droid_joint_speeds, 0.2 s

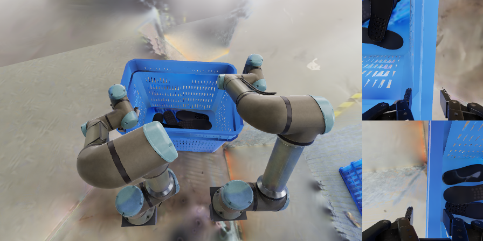R joints -93 -112 -102 -57 90 3, 577 -382 471, -1 1 -100, 9 100 1, 48. L joints -64 -90 -130 -47 97 -58, 421 307 479, 1 14 -99, -99 10 1, 45. Camera -154 12 1458, 52 -2 -85, -5 -100 -1

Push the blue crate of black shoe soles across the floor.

[-0.04, -0.03, -0.02, 0.07, 0.07, -0.01, 0.46, 0.00, -0.03, 0.01, 0.02, 0.00, 0.00, 0.49]
